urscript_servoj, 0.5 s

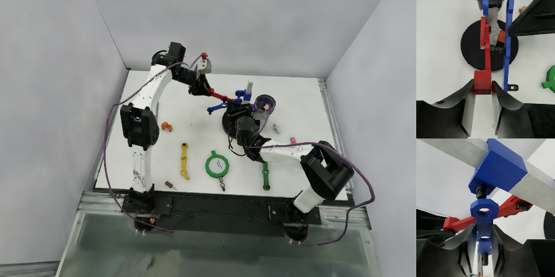R joints 47 95 47 43 42 62, 390 -28 209, 100 7 -6, -1 -52 -86, 20. L joints -13 124 124 -64 61 61, 438 73 234, 2 -90 -43, -100 -2 0, 20. Camera -159 42 930, 47 3 -88, 6 -100 0
servoj([0.8184, 1.6559, 0.8164, 0.7546, 0.7332, 1.0883]) # right
rq_move(202) # right
servoj([-0.2291, 2.1651, 2.1675, -1.1161, 1.0703, 1.0603]) # left
rq_move(201) # left

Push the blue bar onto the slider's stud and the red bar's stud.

servoj([0.8181, 1.6439, 0.8158, 0.7445, 0.7327, 1.0949]) # right
rq_move(255) # right
rq_move(255) # left
